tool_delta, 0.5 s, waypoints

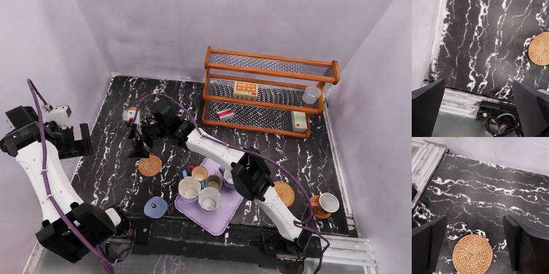R -265 711 377, -95 26 -18, -18 1 98, 71. L -421 671 329, -9 86 50, 98 -1 18, 89. Camera 893, 1 86 50, 100 -1 0

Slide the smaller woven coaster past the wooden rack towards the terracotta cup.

R421489531503477501501 L500500500500500500501
